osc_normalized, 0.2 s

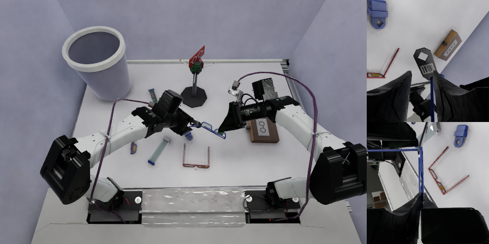R 236 -104 182, 7 87 -50, 46 -47 -76, 3. L 267 9 156, 45 -46 -77, 57 -51 64, 31. Camera -112 42 851, 49 0 -87, -1 -100 0

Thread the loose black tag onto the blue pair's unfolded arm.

[0.000, 0.000, 0.000, 0.000, 0.000, 0.000, 1.00, -0.016, 0.007, 0.027, 0.094, -0.104, -0.180, 0.46]
